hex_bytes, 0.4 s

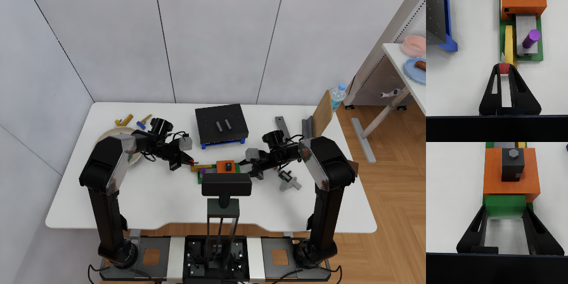R 115 823 415, -83 55 -5, -6 0 100, 48. L -78 799 442, 71 70 5, 7 0 -100, 14. Camera 853, 1 83 56, 100 -1 0

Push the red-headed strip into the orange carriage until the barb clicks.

800800800800800800F928E481790080B802807FFF
